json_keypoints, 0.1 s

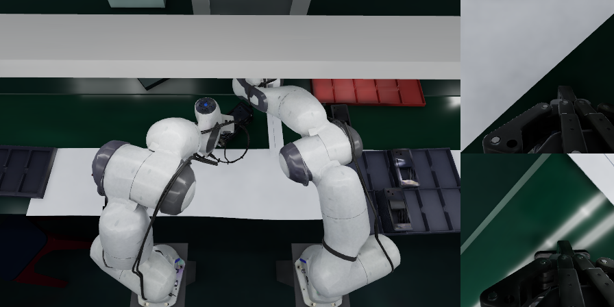R 683 -59 41, -7 7 -99, -72 -69 0, 0. L 502 103 39, 6 -5 -100, 71 71 0, 1. Camera 2 39 1184, 36 0 -93, 1 -100 0
{"right": {"points": [691.3, -68.0, 160.6, 689.8, -52.3, 41.2, 675.2, -66.2, 41.2]}, "left": {"points": [495.4, 109.6, 158.6, 509.7, 110.9, 39.0, 494.8, 96.0, 38.9]}}

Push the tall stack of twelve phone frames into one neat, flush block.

{"right": {"points": [689.9, -68.0, 159.6, 688.1, -52.4, 40.2, 673.7, -66.2, 40.3]}, "left": {"points": [496.6, 109.2, 159.8, 511.6, 109.9, 40.3, 497.1, 95.4, 40.1]}}
